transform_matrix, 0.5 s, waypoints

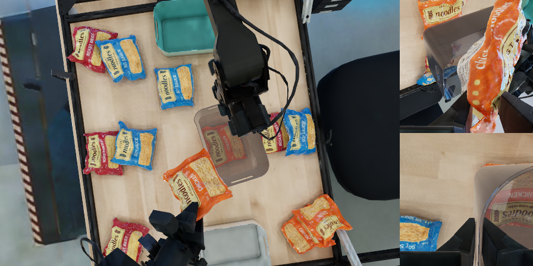R -68 -77 161, 1 13 -99, -15 98 13, 2. L 37 140 273, -48 -60 -64, 24 -79 57, 19. Camera 9 -2 799, 0 -2 -100, -99 15 0
right matrix: -0.988 -0.153 0.007 -0.068 -0.151 0.980 0.128 -0.077 -0.026 0.126 -0.992 0.161; gripper: 0.002
left matrix: 0.844 0.237 -0.481 0.037 -0.123 -0.788 -0.604 0.140 -0.521 0.569 -0.636 0.273; gripper: 0.019

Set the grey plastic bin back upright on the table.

right matrix: -0.977 -0.213 -0.001 -0.055 -0.211 0.969 0.129 -0.074 -0.027 0.126 -0.992 0.161; gripper: 0.000
left matrix: 0.826 0.222 -0.519 0.031 -0.153 -0.797 -0.584 0.138 -0.543 0.561 -0.625 0.272; gripper: 0.014
